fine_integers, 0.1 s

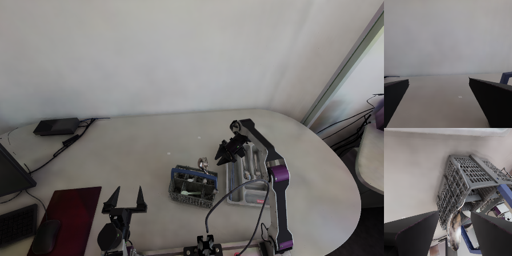R 369 -116 158, -29 68 -68, -93 -4 36, 44. L 236 284 224, 100 -6 3, -6 -100 -2, 87. Camera -56 38 906, 66 -4 -75, -8 -100 -2
36899,-11623,15837,-17790,19784,11088,4400,23604,28368,22389,21677,-797,22293,8700

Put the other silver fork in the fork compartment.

37339,-11044,16202,-17070,19939,11720,4460,23604,28368,22389,21677,-797,22293,8700
